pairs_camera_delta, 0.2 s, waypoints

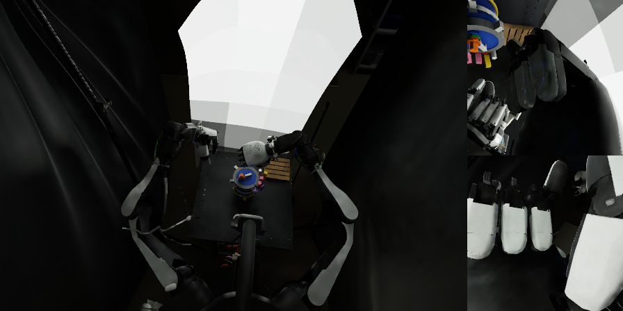R 79 40 1081, -5 76 65, 98 -8 16, 26, tips 38 99 68, 41 47 73, 22 74 4, 36 74 -10, 49 73 -28. L -100 5 1089, 41 83 38, 26 -50 83, 65, tips 22 -116 86, 21 -25 88, 23 -73 23, 40 -70 13, 57 -68 2. Camera 1168, 3 -56 -83

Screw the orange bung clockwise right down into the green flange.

R: position x=-48 y=+13 z=+19 rotation rx=+7.5 ry=+4.1 rz=-10.5 grip=+8 thumb thumb_x=+0 thumb_y=-1 thumb_z=+0 index index_x=+0 index_y=+1 index_z=+0 | L: rotation rx=+0.0 ry=+0.2 rz=-0.5 grip=+5 thumb thumb_x=+0 thumb_y=+2 thumb_z=+0 index index_x=+0 index_y=-2 index_z=+0
